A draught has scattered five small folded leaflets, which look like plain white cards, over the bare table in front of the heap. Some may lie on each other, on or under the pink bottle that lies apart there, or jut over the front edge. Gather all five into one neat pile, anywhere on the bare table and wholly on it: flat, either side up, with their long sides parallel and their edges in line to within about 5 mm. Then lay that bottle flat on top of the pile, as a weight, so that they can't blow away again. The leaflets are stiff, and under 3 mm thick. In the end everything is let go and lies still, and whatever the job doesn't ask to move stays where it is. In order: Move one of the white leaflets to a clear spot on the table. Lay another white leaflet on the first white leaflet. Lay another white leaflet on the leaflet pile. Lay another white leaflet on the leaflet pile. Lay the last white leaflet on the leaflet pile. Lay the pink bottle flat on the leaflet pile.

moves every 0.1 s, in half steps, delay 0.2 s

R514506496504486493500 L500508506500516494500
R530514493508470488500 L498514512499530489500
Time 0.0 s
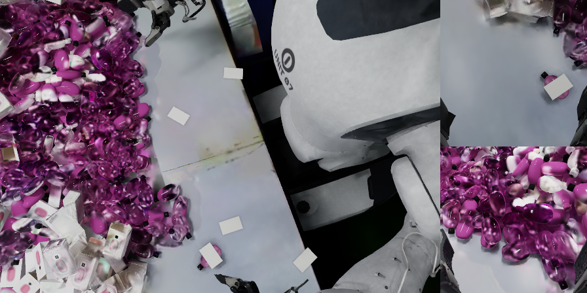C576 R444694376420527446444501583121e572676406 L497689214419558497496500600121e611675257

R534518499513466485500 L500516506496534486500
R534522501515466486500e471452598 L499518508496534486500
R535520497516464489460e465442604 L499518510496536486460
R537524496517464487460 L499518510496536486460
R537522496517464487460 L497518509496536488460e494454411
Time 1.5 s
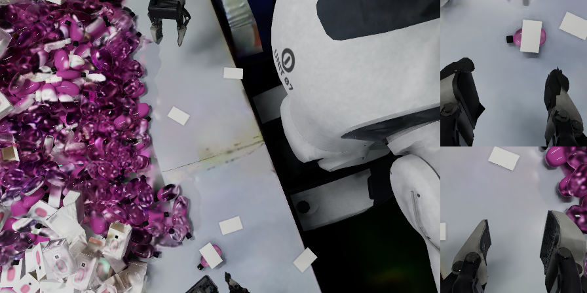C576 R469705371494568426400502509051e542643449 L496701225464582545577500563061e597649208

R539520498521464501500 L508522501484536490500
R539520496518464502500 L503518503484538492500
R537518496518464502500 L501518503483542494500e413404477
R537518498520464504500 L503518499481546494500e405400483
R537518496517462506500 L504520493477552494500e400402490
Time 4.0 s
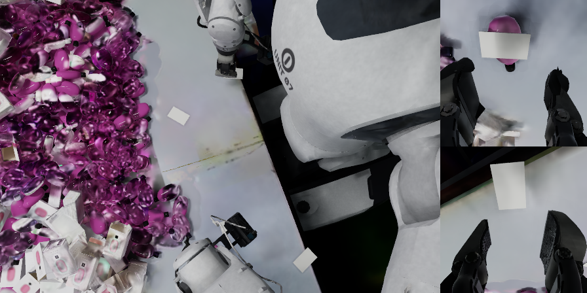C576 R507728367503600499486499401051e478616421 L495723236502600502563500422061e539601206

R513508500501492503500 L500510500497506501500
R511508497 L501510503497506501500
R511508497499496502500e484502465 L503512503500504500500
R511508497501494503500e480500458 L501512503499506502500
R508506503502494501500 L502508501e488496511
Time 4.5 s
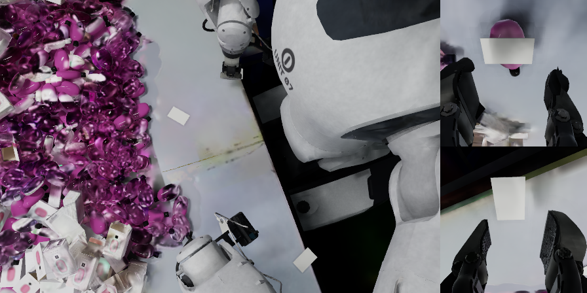C576 R510731366501600499491499400051e473616414 L495725237500600500559500419061e536601208

R506504502 Le489494509
Re495498490
Re496498488
hold
hold
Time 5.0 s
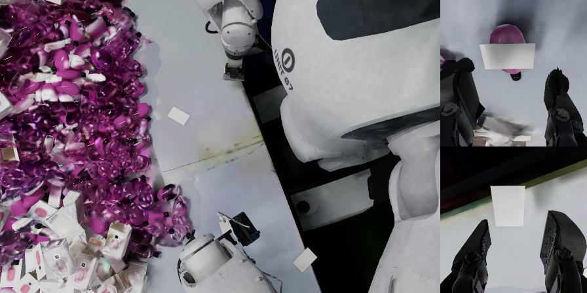C576 R511732366500600499493499400051e471616409 L495727238500600500557500418061e534601209

hold
R499506504499500502486 L497516503500498500500
R500510506499500502486 L496528505500496500500
R502510507500502500491 L498530506501494498500
R503506505e491494476 L499518504
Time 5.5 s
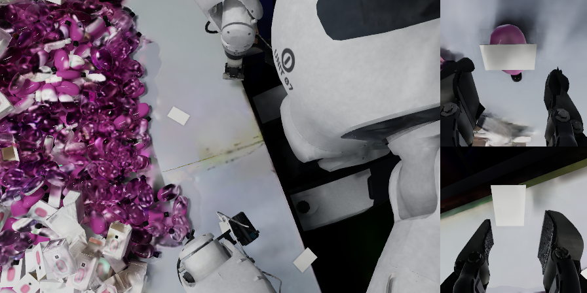C576 R511732366500600499494499400042e471616408 L495729238499600500558500418061e533601210

R500510506e489494471 L497516501
R499512510 L499516502
R499510508 L499514502
R503510503 L499508502
R502512501e492504474 L498506499
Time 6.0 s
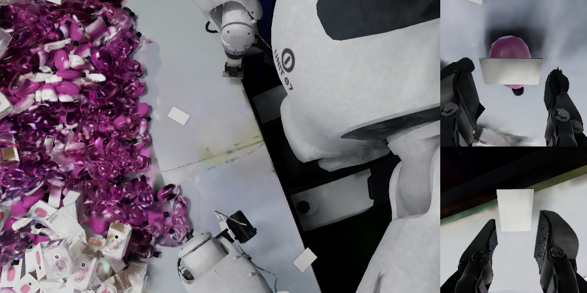C576 R511735368499600499492499400038e469616405 L495733239500600500559500419061e531605210

R503514499e490504467 L500506500
R501510503 L500504500
R501508503
R502506501
R503504499e494500479
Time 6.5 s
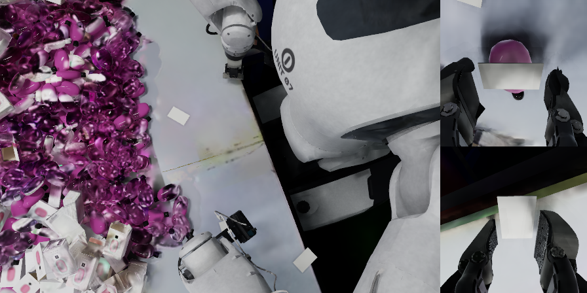C576 R511737368499600499493499400038e468617401 L495734239500600500559500420061e531606211

Re494498479
L499500502500500500486
L500500500500500500486
L500500500500500500491
hold
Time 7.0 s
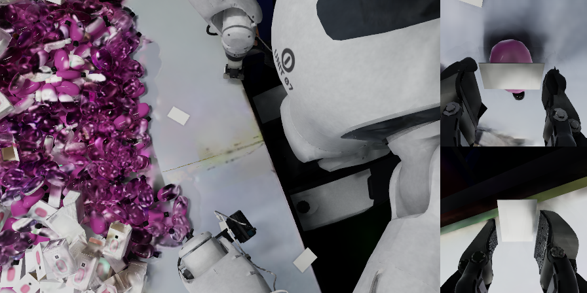C576 R511738368500600499493499400038e468617399 L494734239500600500559500419055e531606211

hold
hold
R500500500502502501487 L500500500500500500506
R500500500502502501487
R501500498500500500492
R500500500500500500495
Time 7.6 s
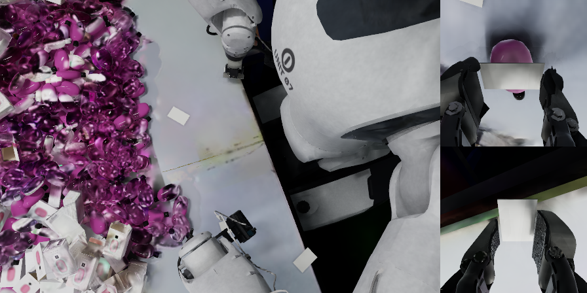C576 R511738368499600500492500400032e468617399 L494734239500600500559500419052e531606211

R499500502500500500495
R499500502500500500495
R500500500500500500505
hold
hold
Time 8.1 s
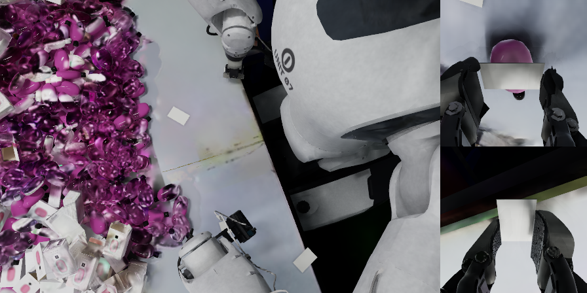C576 R511738368499600499492499400030e468617398 L494734239500600500559500419052e530606211

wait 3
L499484515500510500500
L498470531500520500500
L497472554500530500500
Re496494480 L497482566500534500500
Re494492475 L499488573500536500500
L497492573500536500500
L497496573500536500500
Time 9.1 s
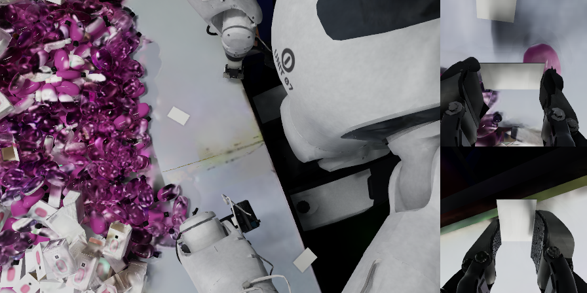C576 R511738368499600499492499400030e467617397 L494730250500600500541500409052e526603216

L496498575500536500500
Re496492475 L498500575500536500500
Re494492473 L499502573500536500500
L499506573501536498500
L497508573500536500500
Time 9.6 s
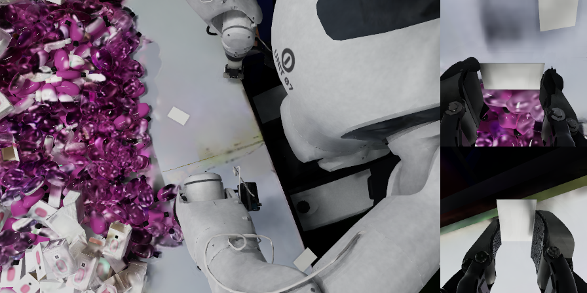C576 R511738368499600499492499400030e467616394 L493729268500600499510499400052e517602228

L497512571502536501500
L499514571502536501500
Re498492476 L497520566500528500500
Re496492473 L497528566500522500500
L497528539500512500500
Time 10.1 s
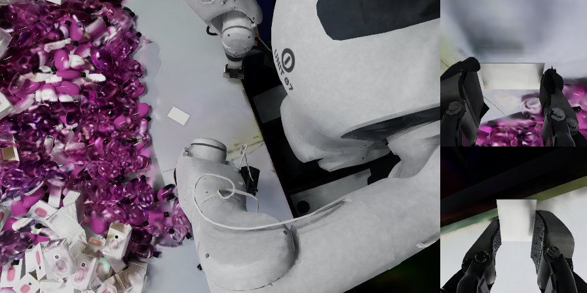C576 R511738368499600499492499400030e467615393 L492732285499600500478500402052e509604241

L502522513
R497480491500508500500 L501516498
R496460482500518500500 L500512500
R492458461497528501500 L500508500
R489464452497534501500e503478503 L500506500e502512494
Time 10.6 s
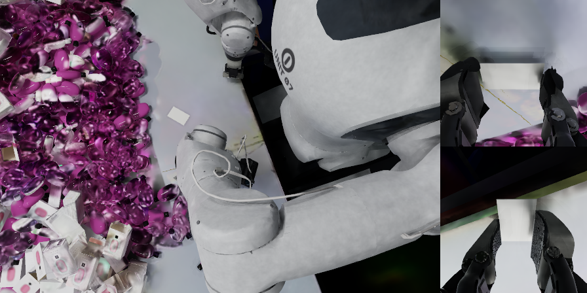C576 R511736368500600500488500401030e466613391 L492737292500600500471500404052e506609248

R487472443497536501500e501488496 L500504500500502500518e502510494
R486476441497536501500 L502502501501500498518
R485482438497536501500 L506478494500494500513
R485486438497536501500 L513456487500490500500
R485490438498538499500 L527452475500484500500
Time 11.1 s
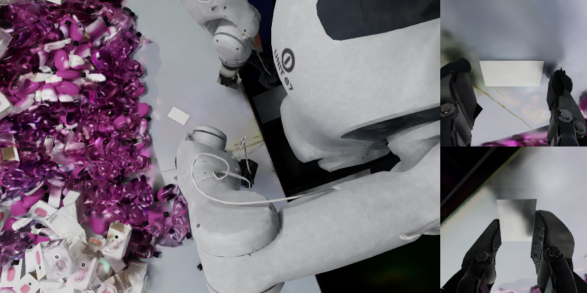C576 R508728356499600501458500409030e467610392 L492738292500600500472500404068e507610247

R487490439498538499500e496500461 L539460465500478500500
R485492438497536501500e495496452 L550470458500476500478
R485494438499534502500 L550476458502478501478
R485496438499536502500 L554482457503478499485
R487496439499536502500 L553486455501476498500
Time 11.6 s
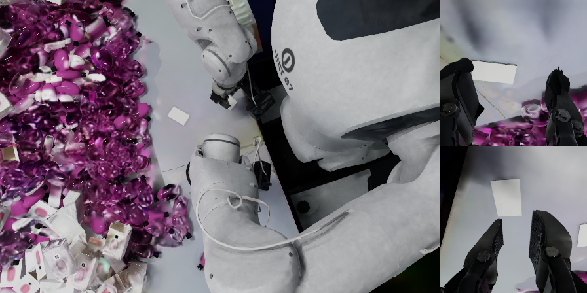C576 R504725342500600500429500429026e466611387 L501729284499600500489500401057e512605235

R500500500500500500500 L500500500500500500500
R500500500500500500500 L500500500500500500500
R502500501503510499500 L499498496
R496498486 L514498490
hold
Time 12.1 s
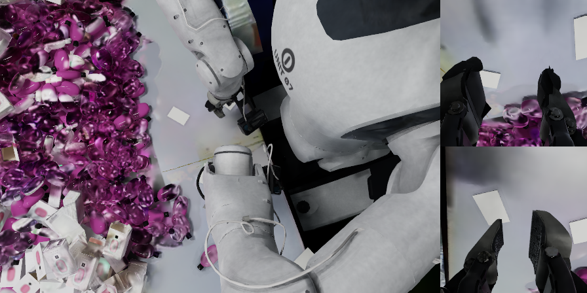C576 R502725335500600501419500441026e466613385 L506727279499600500499500400048e516604228

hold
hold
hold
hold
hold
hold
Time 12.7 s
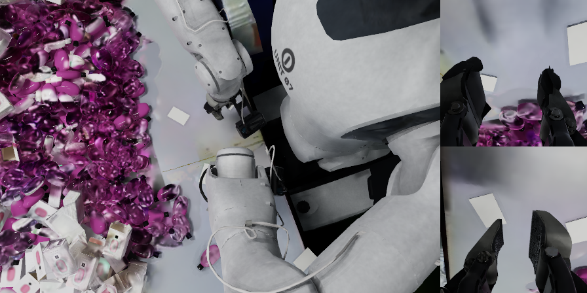C576 R502725335500600500418500443026e466613384 L507727278500600500499500400048e517604226

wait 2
R506510515500488500500 L500506481500492500500
R511518531500478500500 L501510465500482500500
R515524543502474501500e502482482 L503516453500476500500
R514524545500472500500e502478475 L503518448500474500500e518498477
R509526541502476501521 L504516451501476498500e514494484
R509524537502482501521 L500512456498482499500
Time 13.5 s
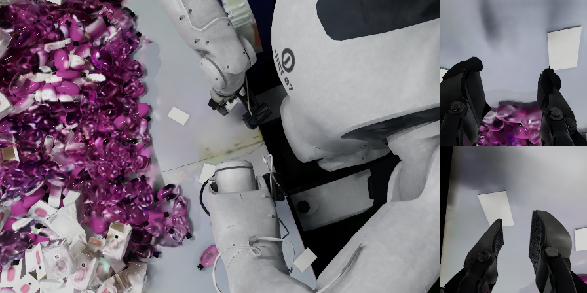C576 R504728340499600499428499431026e466612383 L507729271499600500512500401048e520605222

R509522528500486500514 L498510463498484499500
R509512518503492499500e501492477 L500508481500490500500
R504504508e503486472 L501508485
L501508484500496500500
L502508482500494500500
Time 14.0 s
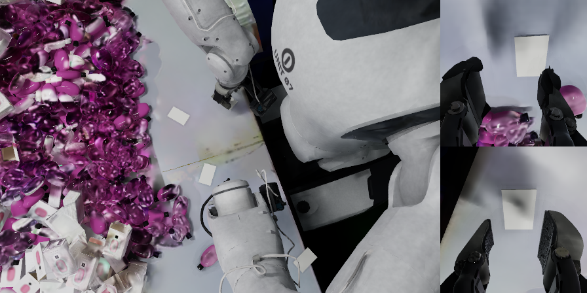C576 R506733347500600500437500422046e466611379 L507731263500600500525500403048e523605218

L500508487e497496503
Re503488480 L499506489500496500500e496494507
Re504486476 L498504487
L498506487500496500500
L497506489
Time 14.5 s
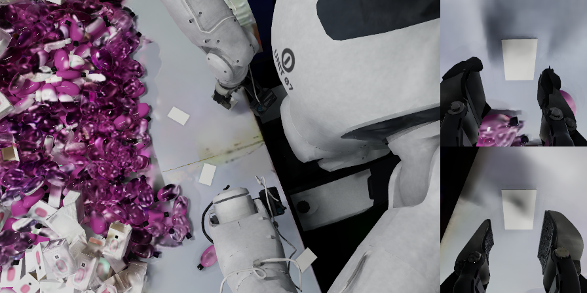C576 R506733347499600500437500422046e466609376 L508733259500600500529500404048e524604217

L500504494
hold
hold
hold
hold
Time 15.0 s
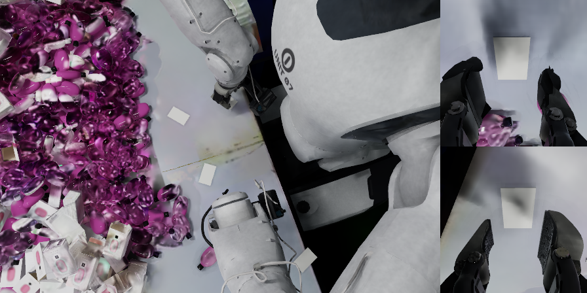C576 R506733347499600500437500422046e467608375 L508734257500600500531500405048e524604217

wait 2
R500510500498502499491 L500508500500498500490
R500516500498502499491 L501514498500498500490
R501518503500502500494 L500516500500498500493
R502512501 L498510499
R502510501e504498476 L498510499
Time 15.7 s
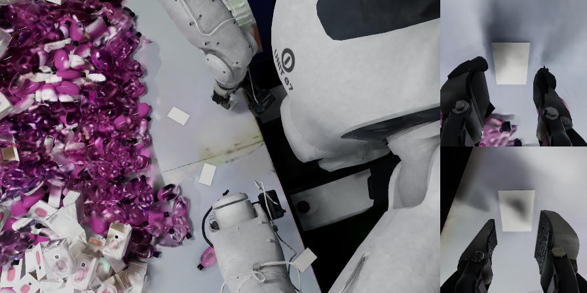C576 R506735347499600500436499423038e467609374 L508736257500600500531500405039e524606217

R502512501e503496472 L497510501
R499512502 L499512502
R500508500 L499508502
R502508501 L497506501
R502508501 L497506501
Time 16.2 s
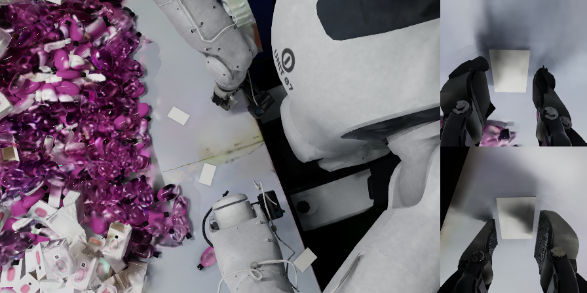C576 R506737347499600500436499423038e467610370 L508738257500600500532500405039e524608217

R504506501e504496480 L497504501
R504504499e504494482 L498504499
R502502501 L498504499
R502502501 L498504499
R504504501499500497487 L498504499500500500488
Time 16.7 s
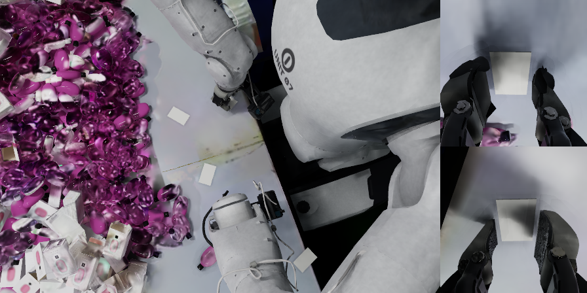C576 R506738347498600500436499423038e467610368 L508739257500600500532500405037e523609217

R504504499501500498487 L498504499500500500488
R503500499498500499491 L499504497497500501492
R503500499498500499495 L499504496497500501495
R503500499498500499495 L499504496498500499495
R503500499501500498495 L499504496
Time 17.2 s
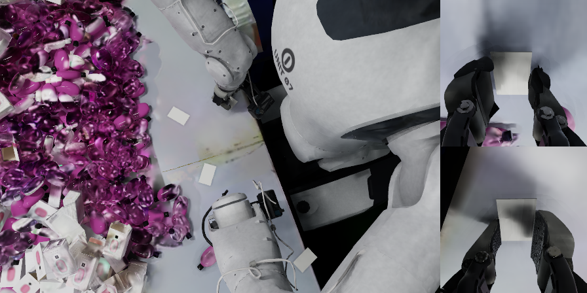C576 R506738347499600500436499423030e467610368 L508739258500600500532500405030e523609218

R503500499501500498505 L499504496500500500506
L499504496
L499504496
L499504496
L499504496
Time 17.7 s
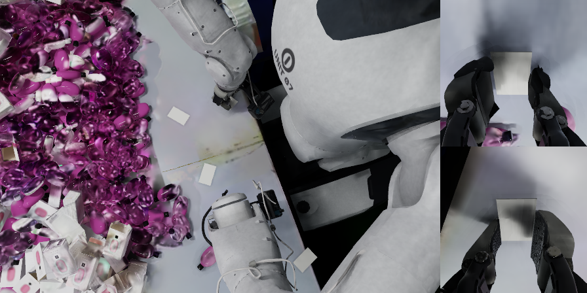C576 R506738347499600500436500423030e467610368 L508739258500600501532501405030e523609217

L499504496
L499504496
L499504496
L499504496
L499504496
L499504496
L499504496
L499504496
L499504496
L499504496
L496486505497492501500
L494468513497484501500
L485464533502476501500
L477470543501468503500
L476478547501466503500
L481484551502466501500e482508517
L478490552500466500500e474508527
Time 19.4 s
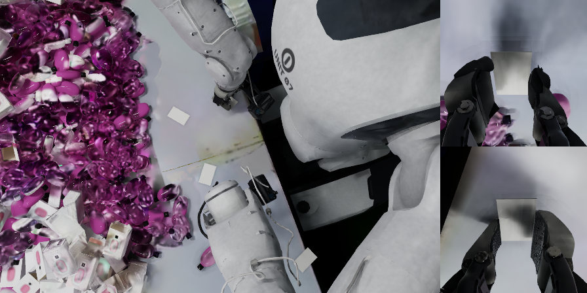C576 R506738347499600500436500423030e467610368 L505733263500600499551499414030e524609217

L473492550499468502500
L475494551502466501500
L477496549502466501500
L476500551499466502500
L476502551500466500500
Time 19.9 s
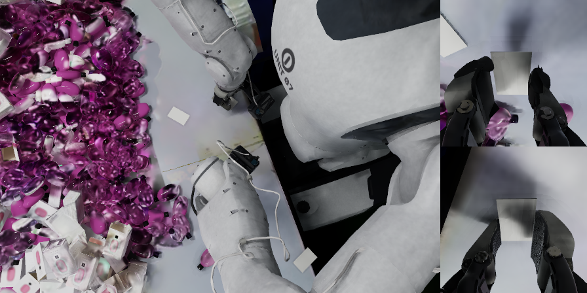C576 R506738347499600500436500423030e467610368 L500731275501600500576499435030e520613222

L480504548502468501500
L480504540499474502500
L487506532500480500500
L487506525500486500500
L489506520500492500500
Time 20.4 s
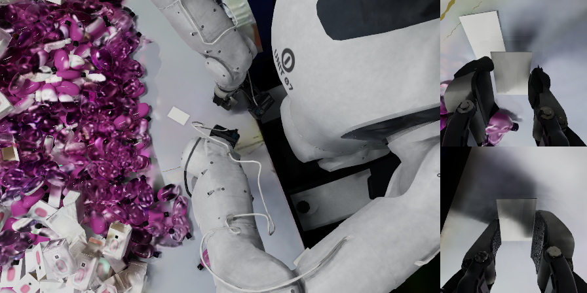C576 R506738347499600500436500423030e467610368 L496731286500600499591499459030e515618228

L492506518500494500500
L495506515
L496504513500496500500
L494504513502496501500
L494504513502496501500
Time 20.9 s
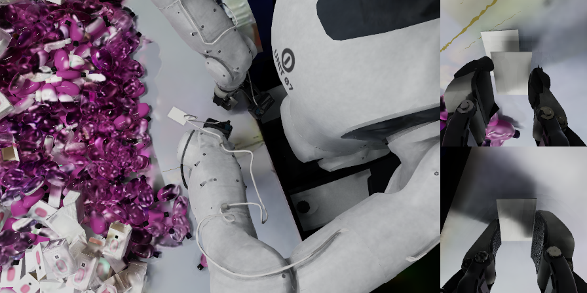C576 R506738347499600500436500423030e467610368 L494733290501600499594499466030e513621232

L496504511500496500500
L497502508
L499500504
hold
hold
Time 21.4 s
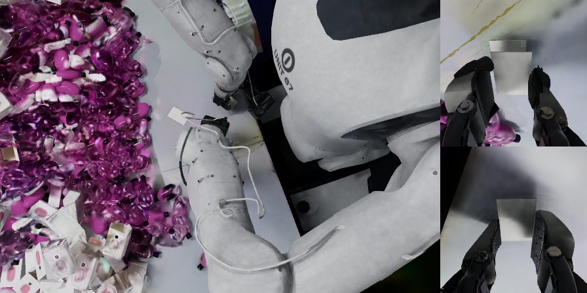C576 R506738347499600500436500423030e467610368 L493734292500600500595499468030e512622234

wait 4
L497510501
L497522501500498500500
L498520499
L501516498
Re505492485 L501508498
Re505492485 L501504498
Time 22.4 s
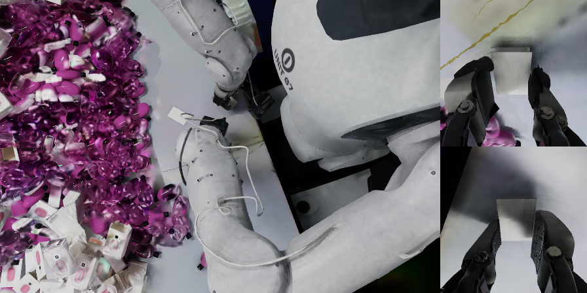C576 R506738347499600500436500423030e467610368 L492737293500600500595500469030e512624235

hold
hold
hold
hold
L501500498500500500517
L501500498500500500517
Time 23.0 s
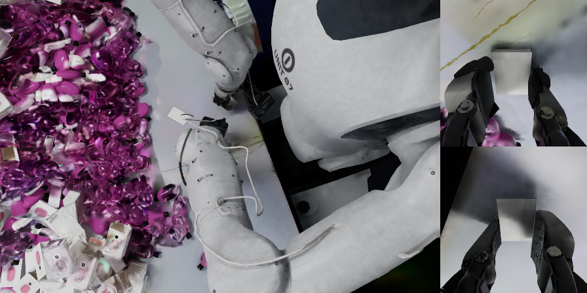C576 R506738347500600500436500423030e468609367 L492738293500600500595500469030e512625235

L500500500500500500513
hold
hold
hold
hold
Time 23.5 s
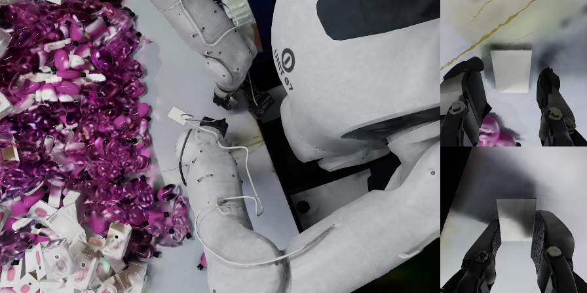C576 R506738347500600500436500423030e468609366 L492738292500600500595500469047e513624234

L508478494500502500500
L515458486500504500500
L526454473499508502500
L537460464499512502500
Re506492481 L548472457500512500500e536482444
Re507490479 L549478455500512500500e540488444
R497480489499508502500 L553484456501510498500
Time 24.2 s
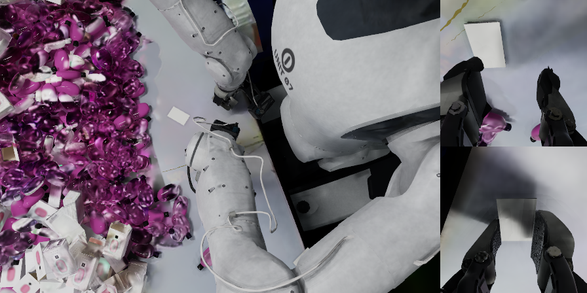C576 R506738347500600500436500423030e468609366 L499729286500600499593500463047e516618227

R493458477500518500500 L555486455501512498500
R490458454498528499500 L551490454500512500500
R484466442497536501500 L554492453500512500500
R484476434497540501500 L556492453501512498500
R483480431497540501500 L556494453501510498500e558496454
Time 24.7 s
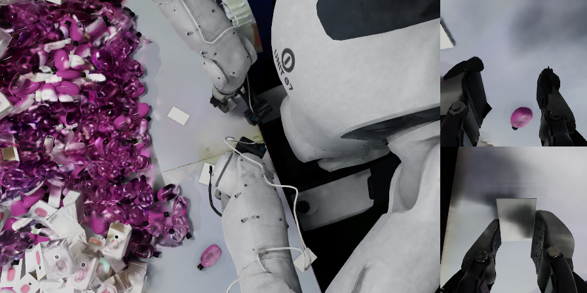C576 R505732341500600501425500434030e468604367 L511726275499600500588500453047e526614215

R486486430496540499500 L553496455500510500500e562500453
R486490430498540499500 L555500455501510498500
R485494432497540501500e504512476 L557502456501510498500
R488496430497538501500 L554500453498510499500
R486498430498538499500 L558502454499510497500
